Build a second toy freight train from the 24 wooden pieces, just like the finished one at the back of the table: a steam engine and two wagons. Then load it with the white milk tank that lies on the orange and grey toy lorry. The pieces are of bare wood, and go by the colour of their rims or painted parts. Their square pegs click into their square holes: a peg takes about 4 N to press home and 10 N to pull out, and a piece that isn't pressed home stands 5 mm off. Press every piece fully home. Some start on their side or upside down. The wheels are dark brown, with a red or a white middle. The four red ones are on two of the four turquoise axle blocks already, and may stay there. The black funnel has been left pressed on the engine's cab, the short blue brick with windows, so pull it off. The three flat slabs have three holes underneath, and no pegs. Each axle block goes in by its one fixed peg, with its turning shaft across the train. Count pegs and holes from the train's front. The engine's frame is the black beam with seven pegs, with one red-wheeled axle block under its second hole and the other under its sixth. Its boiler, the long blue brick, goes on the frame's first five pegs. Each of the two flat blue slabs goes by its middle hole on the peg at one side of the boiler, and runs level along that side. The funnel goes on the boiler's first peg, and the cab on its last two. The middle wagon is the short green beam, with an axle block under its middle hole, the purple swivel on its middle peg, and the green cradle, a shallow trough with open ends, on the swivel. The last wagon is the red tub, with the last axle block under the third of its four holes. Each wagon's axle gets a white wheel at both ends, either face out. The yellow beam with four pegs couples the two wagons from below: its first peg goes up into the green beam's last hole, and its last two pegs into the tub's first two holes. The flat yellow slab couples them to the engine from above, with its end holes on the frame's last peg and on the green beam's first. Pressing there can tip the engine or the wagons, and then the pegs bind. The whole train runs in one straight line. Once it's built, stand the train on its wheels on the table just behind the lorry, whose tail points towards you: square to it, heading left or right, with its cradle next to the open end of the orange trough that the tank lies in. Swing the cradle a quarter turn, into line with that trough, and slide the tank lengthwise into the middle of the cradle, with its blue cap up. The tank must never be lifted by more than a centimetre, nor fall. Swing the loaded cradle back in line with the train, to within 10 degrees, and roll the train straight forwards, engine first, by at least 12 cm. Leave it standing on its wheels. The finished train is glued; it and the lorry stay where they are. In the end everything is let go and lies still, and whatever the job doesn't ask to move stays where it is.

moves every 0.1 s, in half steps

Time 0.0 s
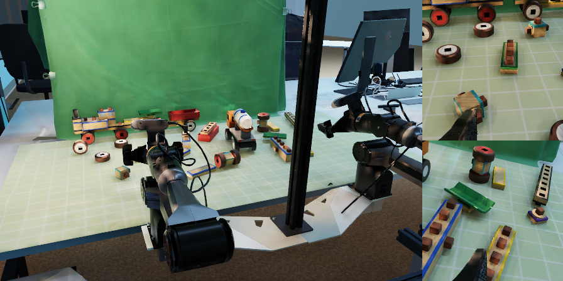C523 R601593514474525593591475532100 L459598466472526592596506527100

R495500501489498503460 L503488506487504502460
R487500502476498505460 L508476514477510503460
R481500505464498507472 L510464527465514505471
R475498506458498508491 L511460537458520508491
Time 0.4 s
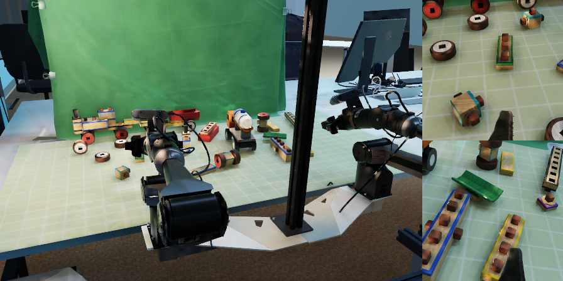C523 R600593514473537589592482536059 L460594469476537590597509522059

R472500509456498509500 L510464550456522509500
R470502508454498508500 L509470556456524509500
R468506511453500505500 L508480565456526509500
R465508512453502505500 L510488571455528506500
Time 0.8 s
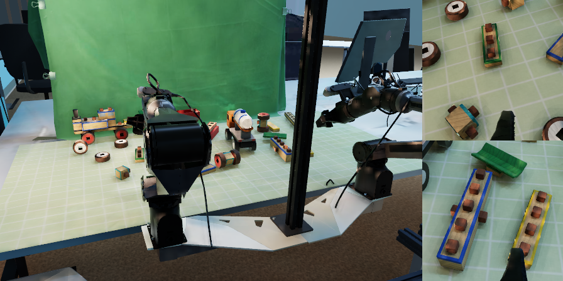C523 R595594515470558576592496540058 L461588478484557580598519505058

R464510514452506502500 L510498578457528503500
R466512515454506499500 L511504580457528503500
R468514516455508497500 L512516583460528502500
R468518516456508495500 L514524582462530501500
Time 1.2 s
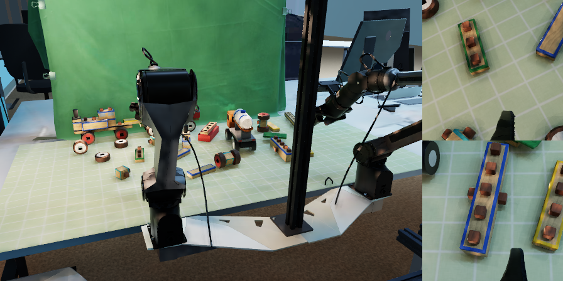C523 R590596517472575559593505537058 L461589492493575566597520487058

R473514510467506497500 L514522559472522500500
R473516507470506496500 L518530557473522498500
R470518508468506495500 L519534559473524498500
R472518509471506495500 L516534556475522499500
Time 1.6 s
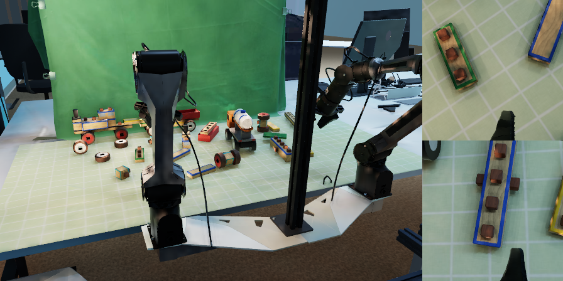C523 R585599519476586546594509533058 L462594502500584554594517472058

R470520508472506493500 L519542555473524498500
R468524507470506492500 L522548557473524498500
R469522505472508493500 L522548554474522497500
R469526505471508490500 L524556551474524497500
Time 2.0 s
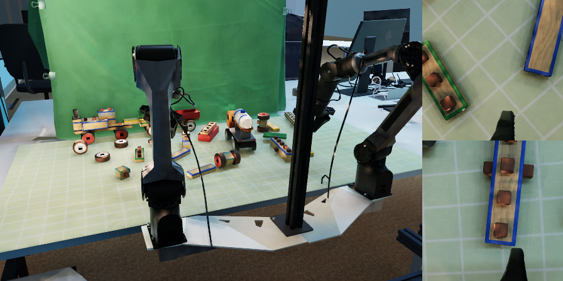C523 R581603520482593532596509528058 L464602512506591541590512459058

R468528502471508490500 L525562549475524495500
R468530502472508488500 L526564547475524495500
R478520501481506493500 L522544529482518494500
R479520500482506492500 L520538521486514496500
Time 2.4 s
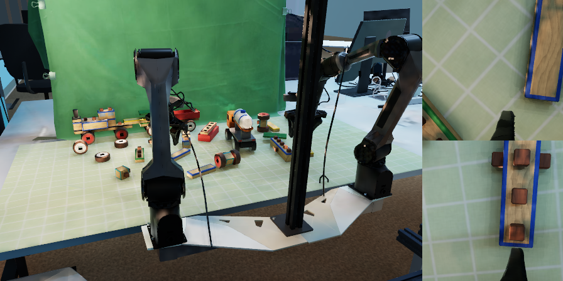C523 R576607520488597520597508523058 L466611519511595529586506449058

R479522500480506491500 L519536518487514495500
R478524499479506488500 L520536521487514495500
R480524498483506490500 L519534516487512495500
R485518498486504492500 L517526510490510497500
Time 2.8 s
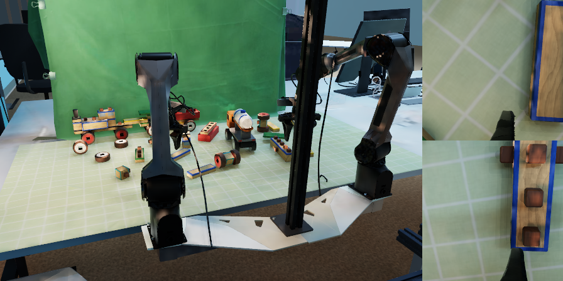C523 R573611521493599511598505520058 L467617523514596524582502443058

R487516499488504493500 L516514505493506496500
R488514497488504493500 L513506501495504497500
R489514496488504493500 L513500498
R489514496488504493500 L511500497
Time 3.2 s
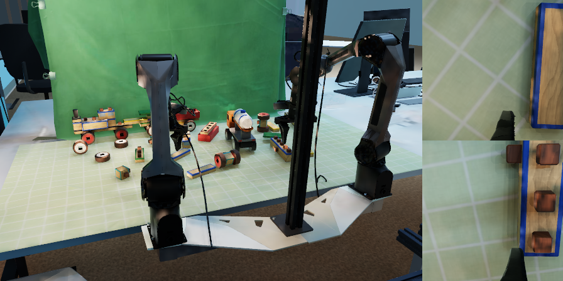C523 R571613521496600506598503518058 L467618523514596522582501442058

R488514497490504494500 L511502497
R488514497490504494500 L511500497
R492510498493502496500 L511500497
R495506497 L511502497
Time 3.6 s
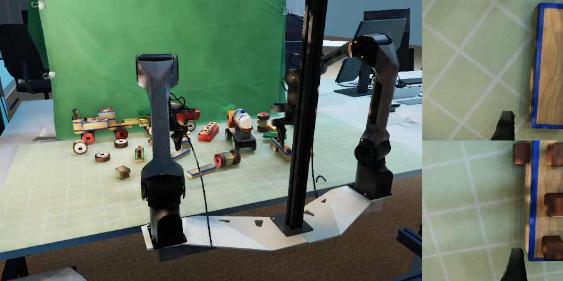C523 R570615521499600502599501517058 L467618523514597522582501442058

R498502496 L510502499
L510502499
L510500499
L509500496
L509500496
L509500496
L509502496
